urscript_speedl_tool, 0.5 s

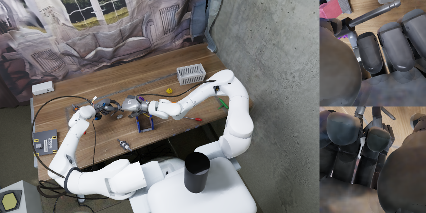R -193 1043 644, -23 94 24, 74 33 -58, 35, tips -51 -143 233, -48 -187 232, -8 -128 156, 13 -124 144, 20 -139 139. L -256 1124 732, 75 66 -5, -38 49 79, 14, tips -49 159 222, -49 181 222, -16 144 139, 0 148 130, 17 150 127. Camera 1238, 0 83 55, 100 0 0

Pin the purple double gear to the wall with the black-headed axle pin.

speedl(in_tool([-0.077, 0.009, -0.017, 0.10, -0.16, 0.35]), a=5) # right
rq_move(153) # right
set_thumb([0.000, 0.000, 0.000]) # right
set_index([0.000, 0.000, 0.000]) # right
set_middle([0.000, 0.000, 0.000]) # right
set_ring([0.000, 0.000, 0.000]) # right
set_little([0.000, 0.000, 0.000]) # right
speedl(in_tool([0.041, -0.094, -0.009, 0.37, -0.15, -0.14]), a=5) # left
rq_move(255) # left
set_thumb([0.000, 0.000, 0.000]) # left
set_index([0.000, 0.000, 0.000]) # left
set_middle([0.000, 0.000, 0.000]) # left
set_ring([0.000, 0.000, 0.000]) # left
set_little([0.000, 0.000, 0.000]) # left
